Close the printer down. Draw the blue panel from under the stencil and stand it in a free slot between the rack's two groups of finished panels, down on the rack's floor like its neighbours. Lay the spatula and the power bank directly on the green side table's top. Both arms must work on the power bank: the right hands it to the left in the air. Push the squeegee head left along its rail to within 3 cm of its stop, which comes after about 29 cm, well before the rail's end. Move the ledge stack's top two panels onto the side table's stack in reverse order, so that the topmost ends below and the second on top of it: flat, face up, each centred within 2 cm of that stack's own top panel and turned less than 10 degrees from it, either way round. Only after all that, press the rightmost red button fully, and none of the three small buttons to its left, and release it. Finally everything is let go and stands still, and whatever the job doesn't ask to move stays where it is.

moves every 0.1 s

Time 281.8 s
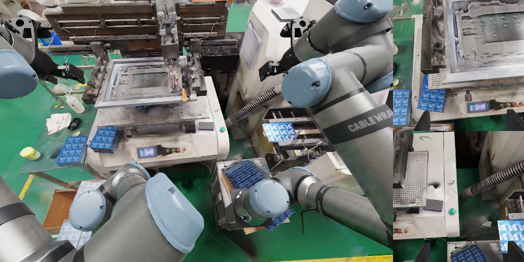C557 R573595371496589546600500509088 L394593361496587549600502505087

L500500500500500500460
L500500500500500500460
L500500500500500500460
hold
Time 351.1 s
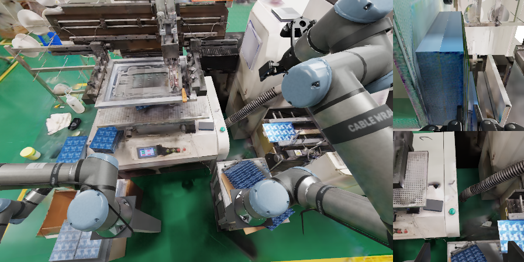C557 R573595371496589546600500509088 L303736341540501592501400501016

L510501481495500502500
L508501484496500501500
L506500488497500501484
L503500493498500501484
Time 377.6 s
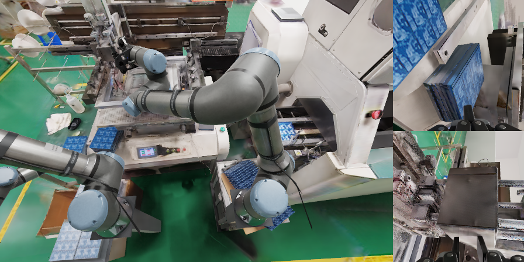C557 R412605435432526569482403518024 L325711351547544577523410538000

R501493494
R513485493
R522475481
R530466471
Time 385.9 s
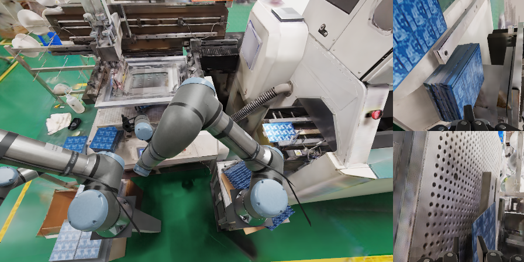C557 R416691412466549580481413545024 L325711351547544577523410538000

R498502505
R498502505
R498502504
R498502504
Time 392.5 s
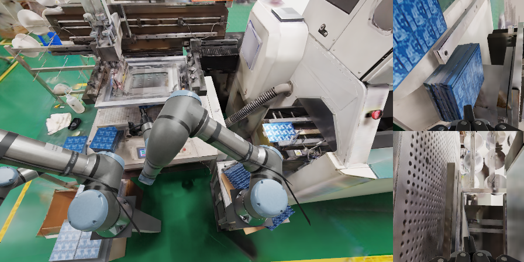C557 R423682410462517591493401515002 L325711351547544577523410538000

R516493482
R517493482
R516494482
R515493482499501500499
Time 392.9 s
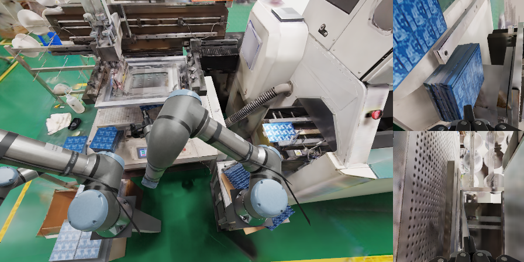C557 R427681406462517591493401515002 L325711351547544577523410538000

R514492481
R513490481
R513490481
R513489480
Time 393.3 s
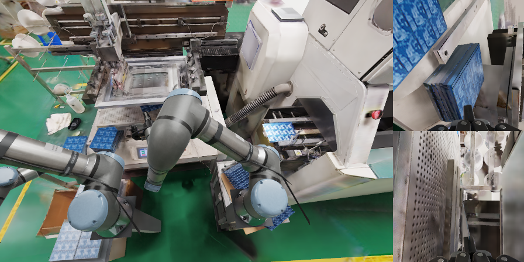C557 R430679402462518591493402516002 L325711351547544577523410538000

R513489480499500500499
R512489480
R512490481
R511490481498500500499
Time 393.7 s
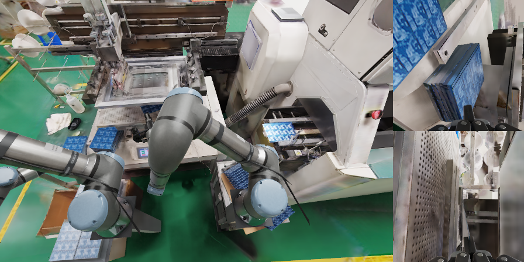C557 R433677397462519591493402517002 L325711351547544577523410538000

R511489481
R511489481498501499499
R511489481
R511489480498501499499
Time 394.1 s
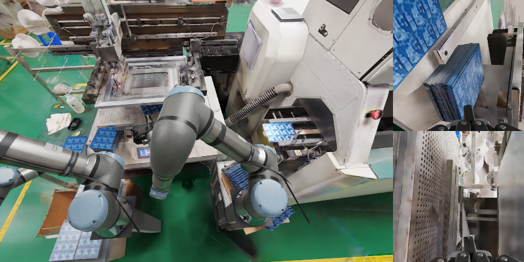C557 R435675392463520591492402519002 L325711351547544577523410538000

R511488480
R511488480
R511489481498500499499
R519480468495500498499
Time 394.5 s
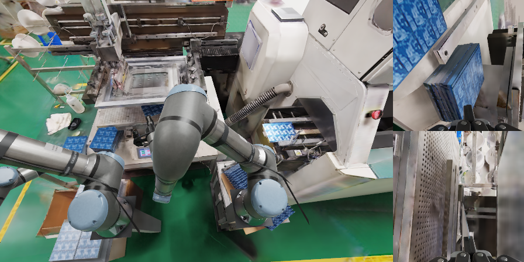C557 R438672388463522590491402520002 L325711351547544577523410538000

R527471456493500497499
R535460446489500496499
R542452440486501495499
R546448439483501493499
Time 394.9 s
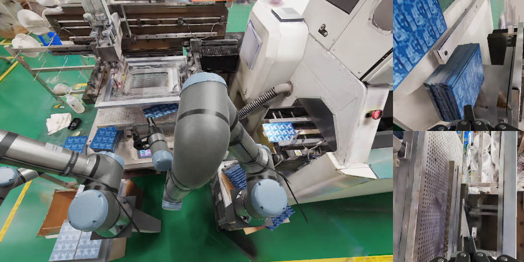C557 R444663376464531588488405528002 L325711351547544577523410538000

R537460453486501494499
R540459454485501494499
R541457454483501493499
R545450451480500492499
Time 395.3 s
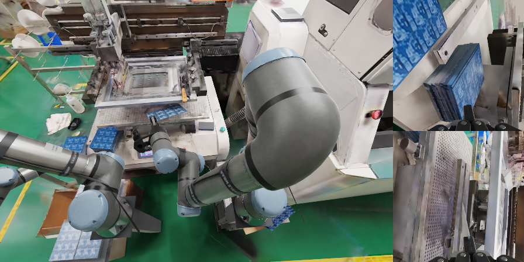C557 R453652364467544583484410541002 L325711351547544577523410538000

R548445450476500490499
R540456462480500492499
R542452462478500491499
R543448462475501490499
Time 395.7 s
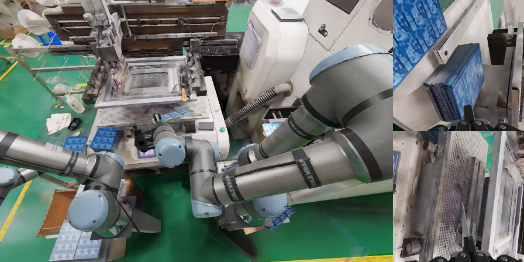C557 R462641354470560574477420555002 L325711351547544577523410538000

R545444461473501489499
R548440459471501489499
R549438459470501488499
R539451468477500491499
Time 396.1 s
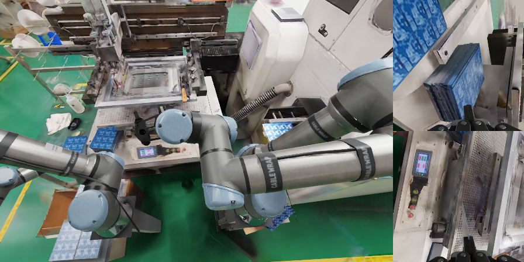C557 R472628344477578558471437572002 L325711351547544577523410538000

R528466478484500494499
R517480487490500497499
R509489494495500499499
R504494497
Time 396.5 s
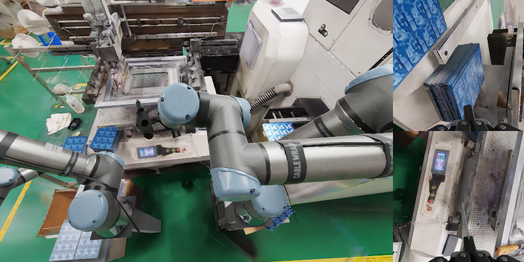C557 R478621340480585550469447578002 L325711351547544577523410538000

R502497499
hold
hold
hold
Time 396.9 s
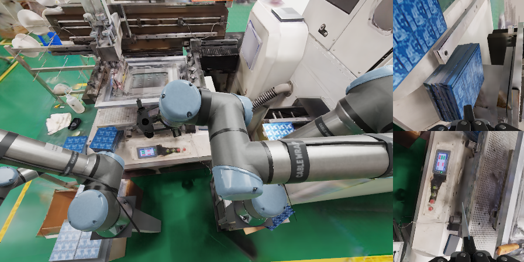C557 R478621340480585549469447579002 L325711351547544577523410538000

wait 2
R503505503500502499499
R516518511498506497499
R536537521495512495499
R561560531490519493499
R588581537486527491499
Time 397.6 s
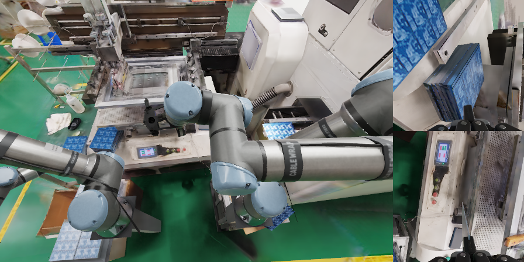C557 R485628344487587547474451583002 L325711351547544577523410538000

R576569530488523492499
R595580527485529491499
R612590518482534491499
R593573512485528493499
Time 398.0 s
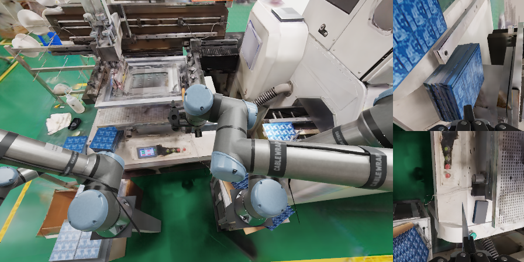C557 R508647352504593537492463593002 L325711351547544577523410538000

R611583501482533493499
R583561497487525495499
R599571485483531495499
R610577471481536495499
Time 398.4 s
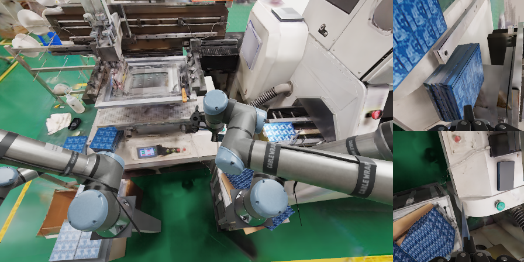C557 R531664352516596523514475596002 L325711351547544577523410538000

R590562473484529496499
R596565460482533497499
R592563450482534498499
R588560443482534499499
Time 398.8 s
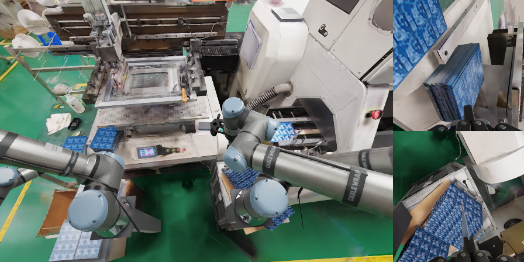C557 R554680344522597503539488591002 L325711351547544577523410538000

R576553442484532499499
R557540451487525500499
R536527465491517500499
R520516478495510500499
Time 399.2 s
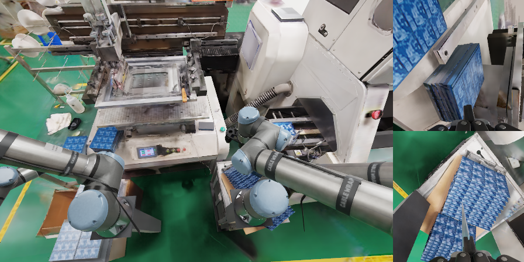C557 R570691332522597487558498581002 L325711351547544577523410538000

R510508488497505500499
R505504493
R502502496
R501501498
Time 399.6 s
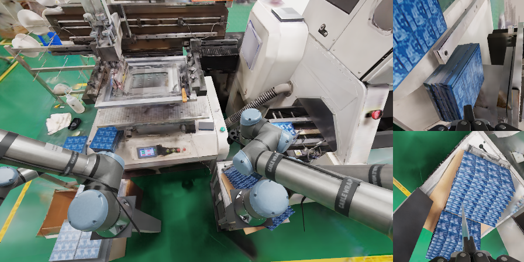C557 R571692330521597485561499579002 L325711351547544577523410538000

hold
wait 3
R501501501500501500499
R503502502501505501499
R507505504501511502499
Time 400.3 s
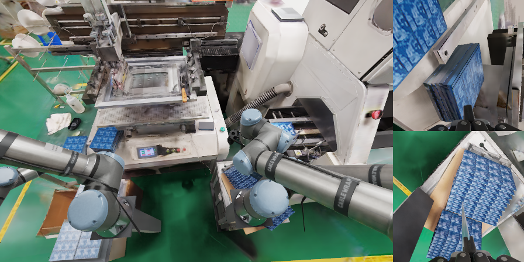C557 R572693330521596484562500578002 L325711351547544577523410538000

R511509507502518503499
R518513510503526504499
R524517512504533505499
R532520513505540506499
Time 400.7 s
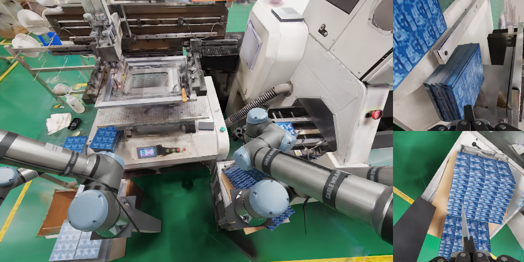C557 R576695332515597482576500565002 L325711351547544577523410538000

R540523514506546507499
R548526512507550507499
R555528510508554507499
R562530505508557507499
